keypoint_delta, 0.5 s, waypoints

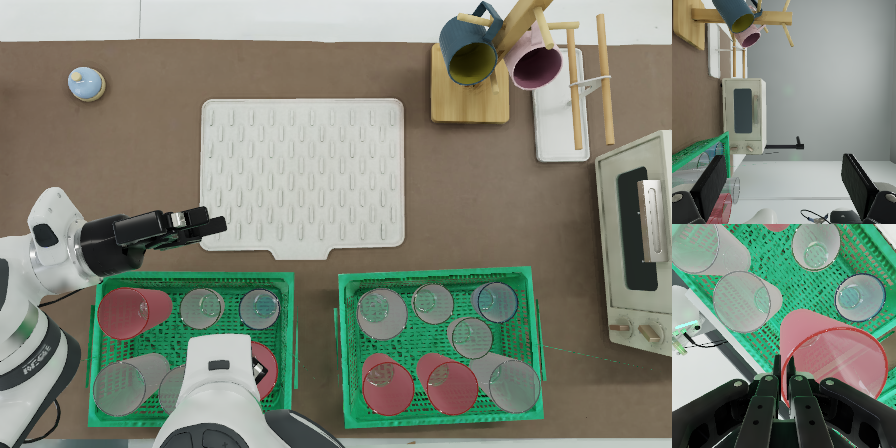R -142 645 -170, -18 98 -8, 66 18 73, 7. L -146 577 69, 97 0 25, 0 -100 0, 88. Camera 879, 2 99 11, 100 -2 0

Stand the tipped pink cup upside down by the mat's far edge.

R638447626389429479377446459 L500500500500500500500500500
